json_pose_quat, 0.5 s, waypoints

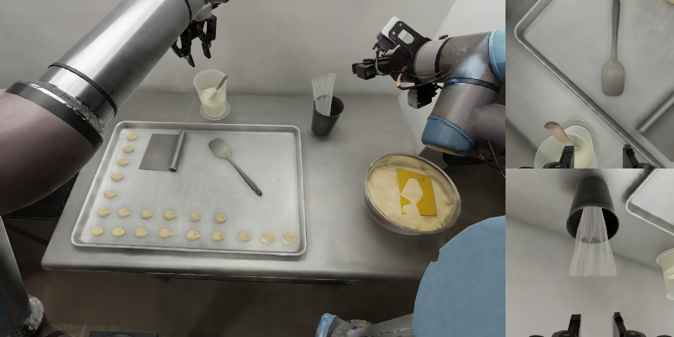R 662 -252 319, 70 41 -59, -50 87 1, 30. L 716 165 294, 2 -6 -100, -66 75 -6, 46. Camera 87 -8 752, 53 3 -85, 4 -100 -1
{"right": {"position": [0.662, -0.252, 0.319], "rotation": [0.436, -0.229, 0.862, 0.119], "gripper": 0.030}, "left": {"position": [0.716, 0.165, 0.294], "rotation": [0.001, 0.356, -0.934, 0.031], "gripper": 0.046}}

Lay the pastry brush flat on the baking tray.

{"left": {"position": [0.772, 0.120, 0.228], "rotation": [0.038, 0.427, -0.903, 0.019]}}
